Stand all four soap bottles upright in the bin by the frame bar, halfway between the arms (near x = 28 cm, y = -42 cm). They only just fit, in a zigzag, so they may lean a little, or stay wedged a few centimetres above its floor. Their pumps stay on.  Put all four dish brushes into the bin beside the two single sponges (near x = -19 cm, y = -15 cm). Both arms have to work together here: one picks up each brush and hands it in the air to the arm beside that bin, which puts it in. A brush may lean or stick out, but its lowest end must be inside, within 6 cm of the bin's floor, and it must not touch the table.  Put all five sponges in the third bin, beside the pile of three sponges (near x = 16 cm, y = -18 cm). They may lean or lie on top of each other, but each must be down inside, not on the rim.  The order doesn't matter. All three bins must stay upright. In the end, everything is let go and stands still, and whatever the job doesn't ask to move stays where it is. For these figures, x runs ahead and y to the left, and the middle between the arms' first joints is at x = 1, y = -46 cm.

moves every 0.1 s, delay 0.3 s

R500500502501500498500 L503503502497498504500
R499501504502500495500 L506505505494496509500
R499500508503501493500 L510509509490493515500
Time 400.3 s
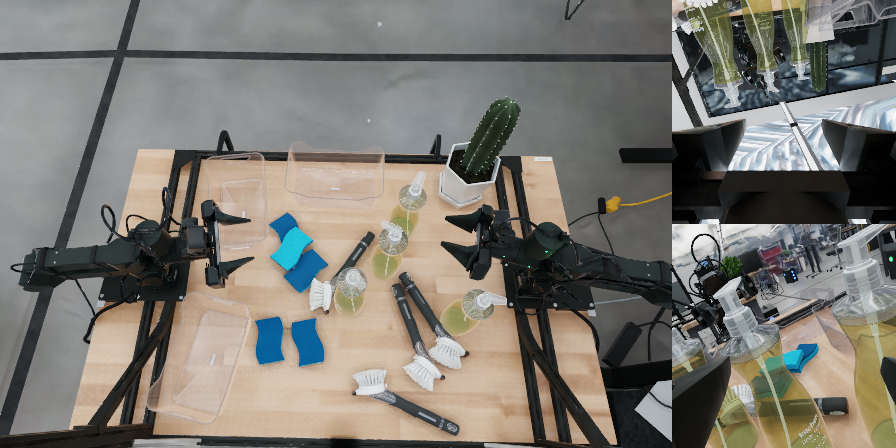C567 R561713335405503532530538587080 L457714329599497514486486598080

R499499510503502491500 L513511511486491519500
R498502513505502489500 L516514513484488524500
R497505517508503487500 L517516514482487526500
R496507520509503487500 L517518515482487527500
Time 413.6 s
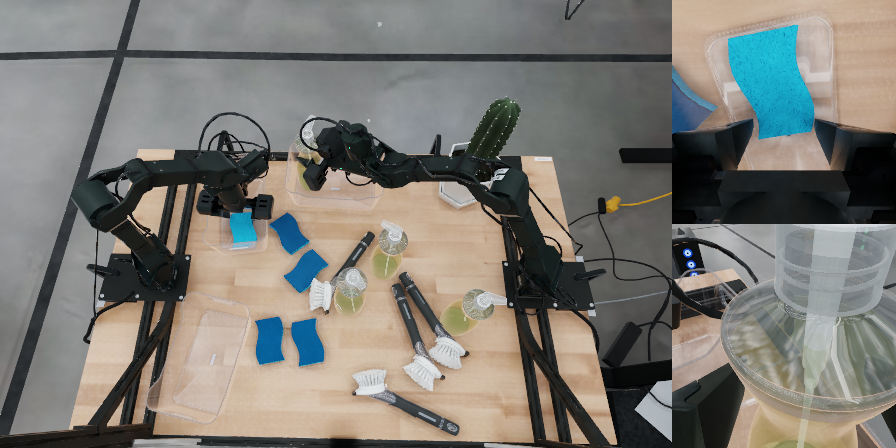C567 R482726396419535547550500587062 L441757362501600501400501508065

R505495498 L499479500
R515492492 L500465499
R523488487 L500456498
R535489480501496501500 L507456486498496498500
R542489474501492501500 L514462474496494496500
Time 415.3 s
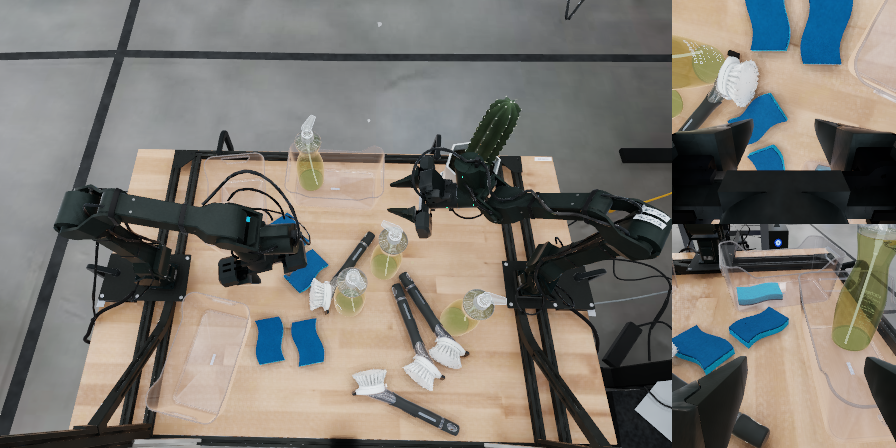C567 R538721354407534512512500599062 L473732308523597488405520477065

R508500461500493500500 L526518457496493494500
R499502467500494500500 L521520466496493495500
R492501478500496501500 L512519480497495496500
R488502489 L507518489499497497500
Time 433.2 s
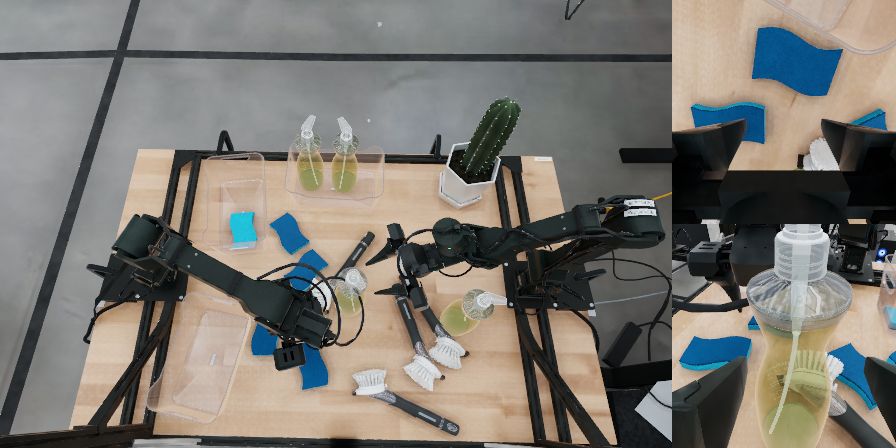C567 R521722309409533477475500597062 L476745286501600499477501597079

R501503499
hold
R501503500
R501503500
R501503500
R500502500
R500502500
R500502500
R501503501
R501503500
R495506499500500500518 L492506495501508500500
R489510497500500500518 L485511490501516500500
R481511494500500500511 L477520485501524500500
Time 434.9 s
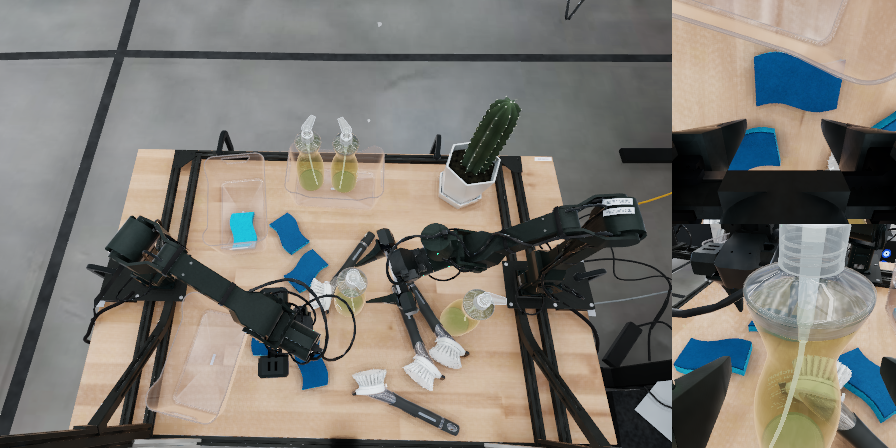C567 R514725306409533476474499597079 L468752280500600500506500600079

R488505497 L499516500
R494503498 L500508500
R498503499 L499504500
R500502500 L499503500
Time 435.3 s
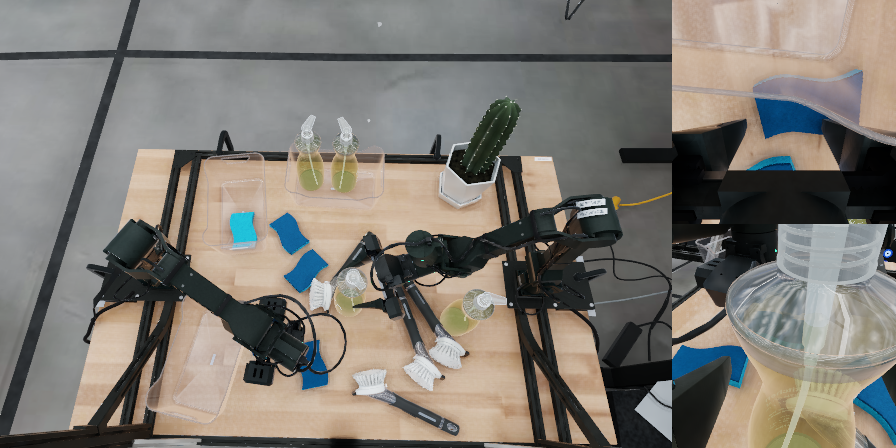C567 R508728305409533476474499597079 L466759279502600499514501599079

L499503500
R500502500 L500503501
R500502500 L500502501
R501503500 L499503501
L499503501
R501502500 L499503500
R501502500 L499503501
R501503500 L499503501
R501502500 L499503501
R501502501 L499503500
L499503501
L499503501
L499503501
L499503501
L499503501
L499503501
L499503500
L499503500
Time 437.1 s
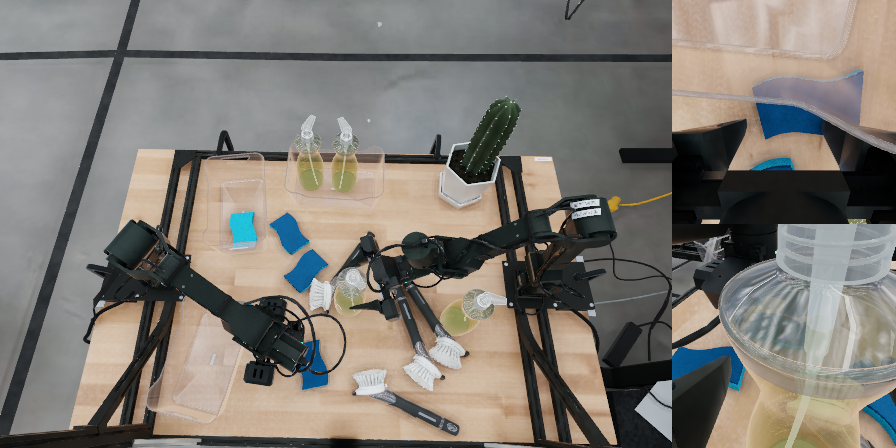C567 R508728304409534476474499597079 L466759279502600499514500599079

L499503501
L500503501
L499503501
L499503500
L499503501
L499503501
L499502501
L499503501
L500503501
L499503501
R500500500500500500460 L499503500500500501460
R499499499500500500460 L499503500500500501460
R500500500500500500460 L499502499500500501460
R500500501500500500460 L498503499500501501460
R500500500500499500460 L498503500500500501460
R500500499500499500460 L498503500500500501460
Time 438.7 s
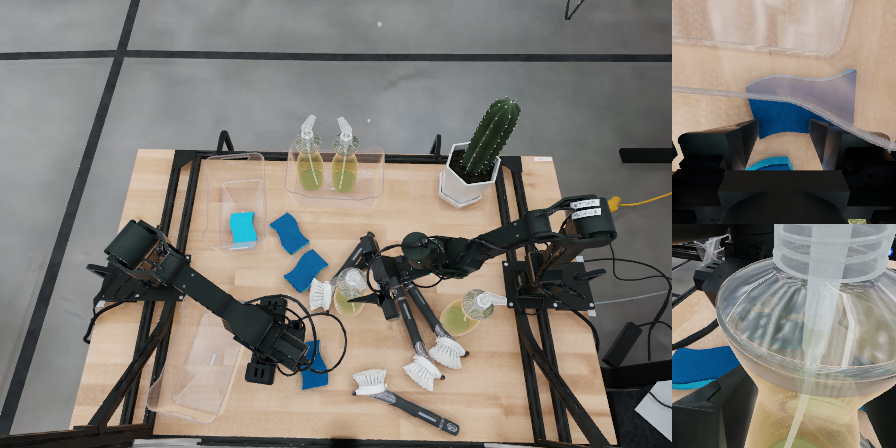C567 R508728304409534476474499597048 L466759280503600500513500599049

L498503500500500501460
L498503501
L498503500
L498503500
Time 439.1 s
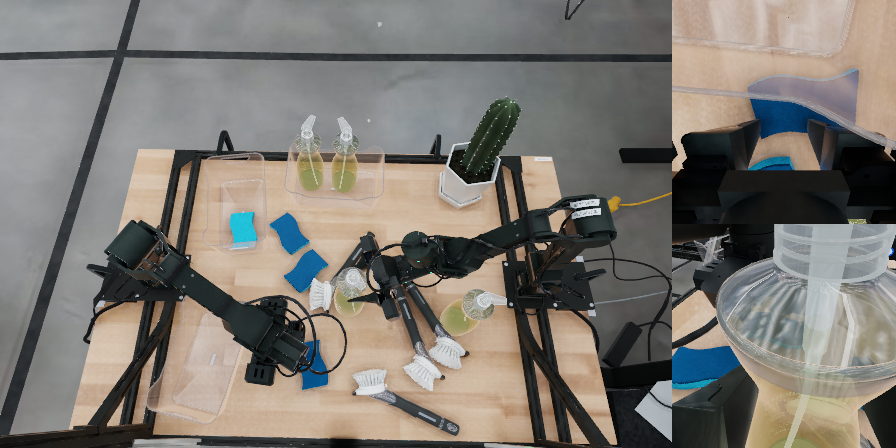C567 R508728304409534476474500597048 L466759280503600500513500599049

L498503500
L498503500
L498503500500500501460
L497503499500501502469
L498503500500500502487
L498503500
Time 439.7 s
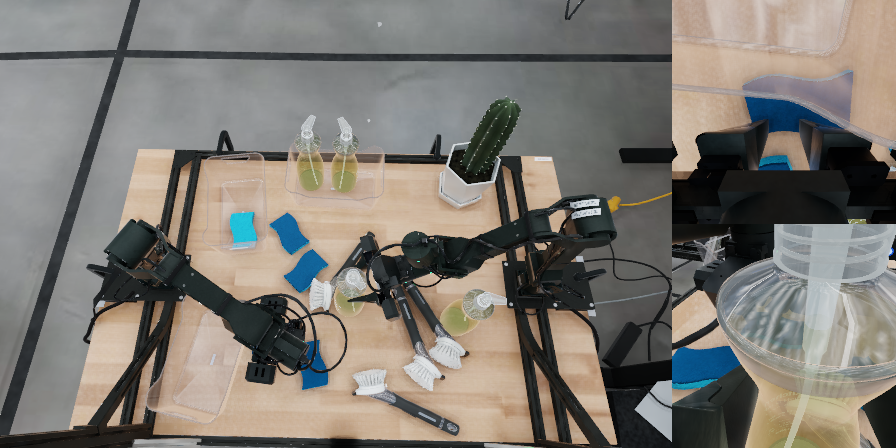C567 R508728304409534476474500597048 L467759280503600499513500599014

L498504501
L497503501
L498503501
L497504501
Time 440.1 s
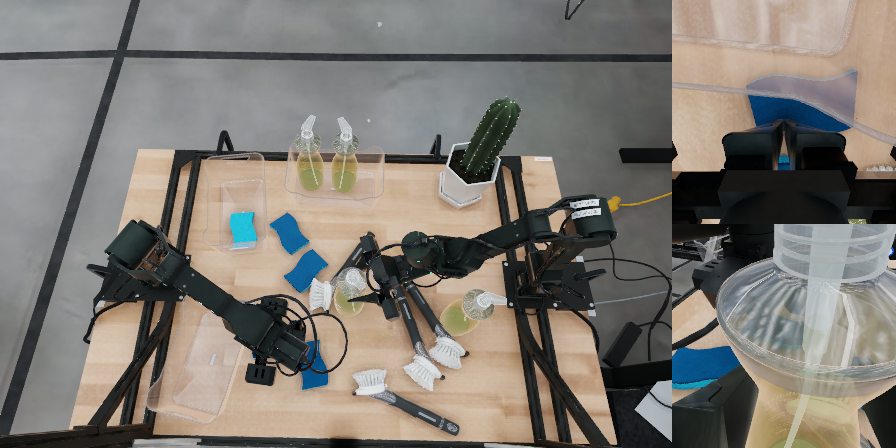C567 R508728304409534476474500597048 L467759279502600499513501599000

L497504501
R500488501500501500490 L497499501501501501540
R500474502500502500490 L497494501501501501540
R500463515499511499490 L498488501501500501540
R499456529498519499490 L499483500500500500540
R496459547498525499490 L501482499500504499538
R492464559499527500490 L502484500500508498525
R489469566500527501490 L504486499500515496509
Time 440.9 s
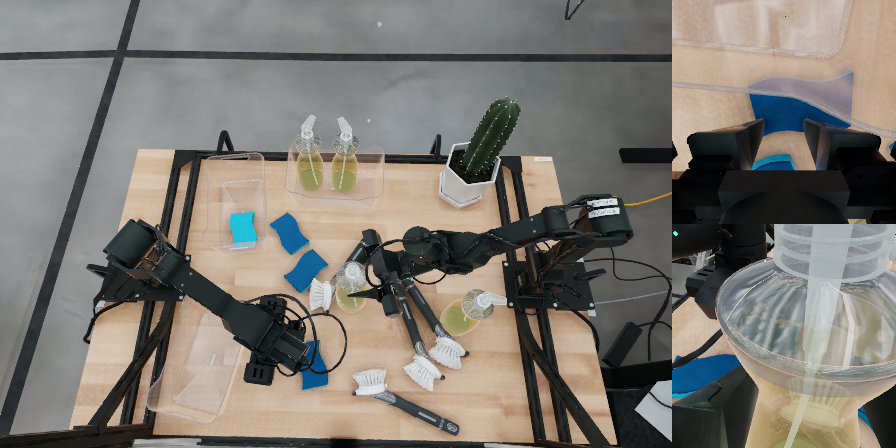C567 R508718310408537488487501599048 L466756280501600500514500599055

R488471566500526502490 L505488498500519496500
R487474566500526502490 L508490497501523495500
R487476566500526502490 L509490497501525494500
R488476567500527503490 L510490497501527494500
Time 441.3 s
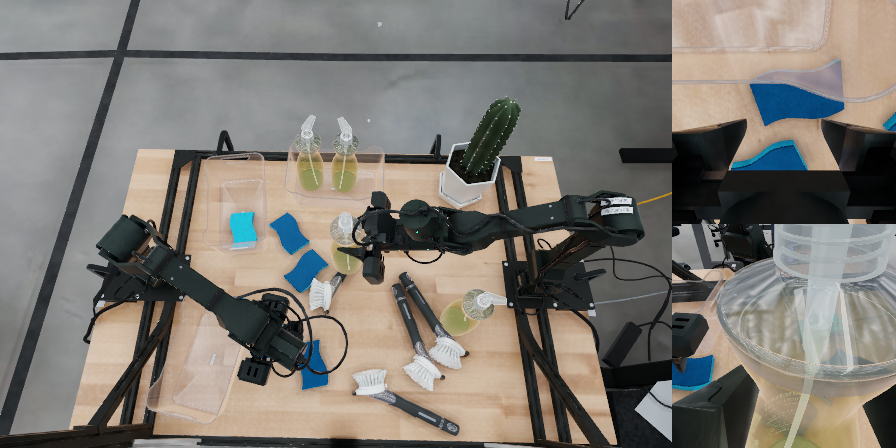C567 R504708332409539518519500598048 L467751279504600499527500596079

R488478567500527503490 L511490496500527494500
R489481564500527503490 L511491496500525494500
R490486559500526503490 L511492497500524494500
R492498546501524502490 L509495497501522495500
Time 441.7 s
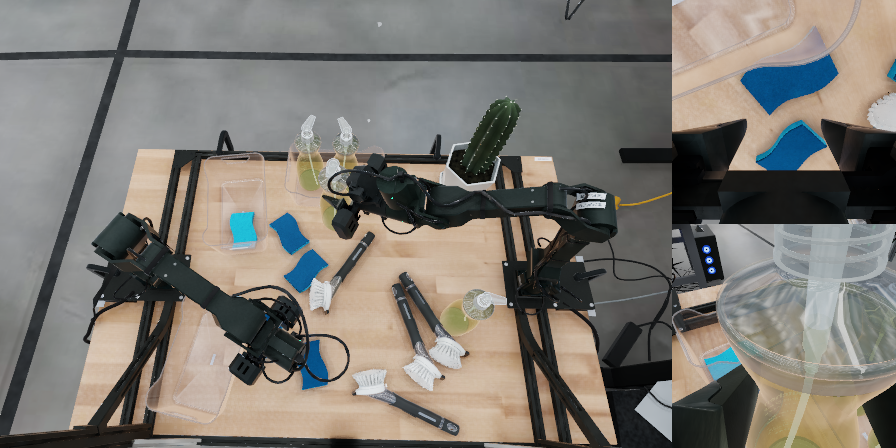C567 R498701358421537549553500585048 L469747278510599497559497581079

R494508536501522502490 L508496496501519495500
R496526519501513502490 L507497496500517496500
R497540507500505502490 L508498497500515496500
R499541501 L506501497500512497500
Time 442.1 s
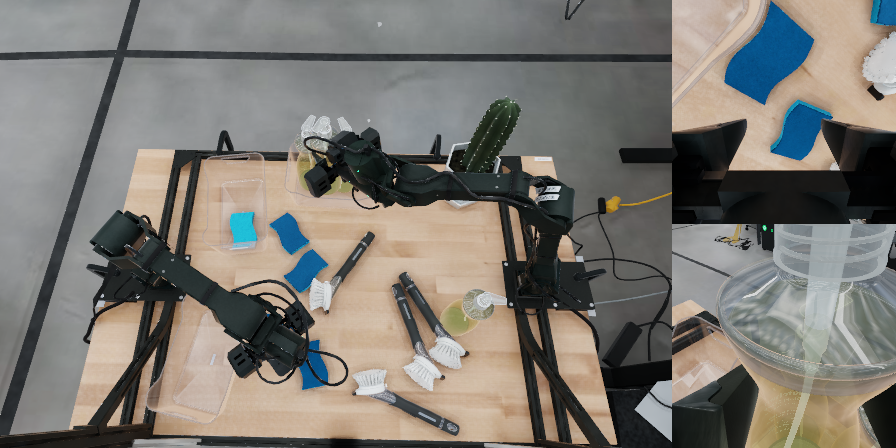C567 R494701382446535576581499559048 L473744277516599493583491555079

R499533501 L506502497500509498500
R499522501 L503503498500505500500
R499519500 L503503498
R499516501 L502501499
